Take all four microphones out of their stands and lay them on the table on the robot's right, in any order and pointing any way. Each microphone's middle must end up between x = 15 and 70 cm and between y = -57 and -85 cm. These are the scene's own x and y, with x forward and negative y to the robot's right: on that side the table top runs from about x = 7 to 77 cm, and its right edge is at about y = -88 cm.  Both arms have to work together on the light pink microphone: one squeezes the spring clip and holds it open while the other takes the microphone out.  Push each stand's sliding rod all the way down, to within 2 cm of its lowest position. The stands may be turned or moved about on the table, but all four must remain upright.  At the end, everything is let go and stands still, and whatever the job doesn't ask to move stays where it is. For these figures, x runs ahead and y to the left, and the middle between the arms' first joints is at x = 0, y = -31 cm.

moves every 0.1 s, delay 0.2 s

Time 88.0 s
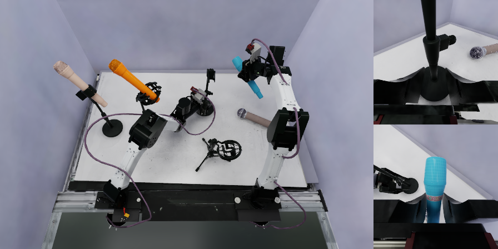C560 R570686432446551567578498563037 L532725419573506568569498427055

R513520492496491495490 L488462490509499492500
R515523492497493496490 L487439489512496489500
R515524491497493497490 L482435483510494489500
R517528490497493497490 L477430477509491489500
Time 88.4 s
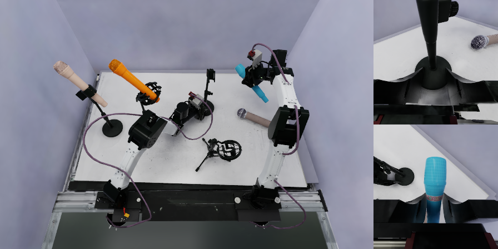C560 R577696430447558561574498567037 L528732414572511568569497427055

R511526490496494499490 L486429486511493488500
R505523490496495500490 L494430497514494487500
R504527489494494499490 L492431495512491487519
R509532488494493498490 L484434485508488488519
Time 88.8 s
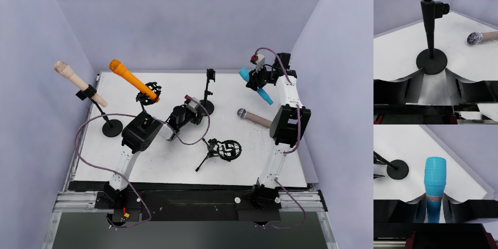C560 R584701429448561560573496568037 L522728405569514571572495431055

R514541488492493497490 L479427476506485488513
R510532489493494498490 L487426486509488487500
R506518491496495499490 L491435497510491487500
R506515493496494496490 L487444496507488489500
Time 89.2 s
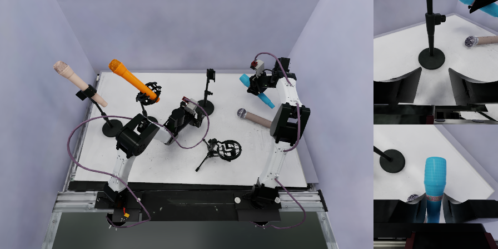C560 R587712428448565555571498571037 L519721399563515576577493437074

R510520494494493494490 L481448487503485490500
R515533493491492491490 L479437478502482489500
R512531491491494492490 L486432484505486488500
R511534487491495493490 L485432486504484487500
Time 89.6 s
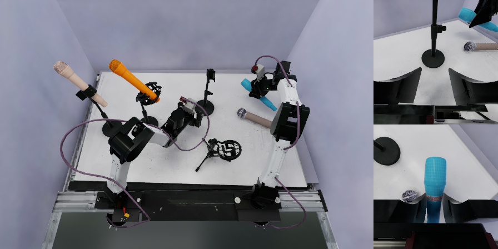C560 R591718427448569550568498573037 L515715395556516581583491445074

R510532488493496494490 L479443485501482489500
R510534492495495494490 L474448481498479490500
R507536493495496495490 L473444477499479489500
R505534494496497496490 L473441476499478489500
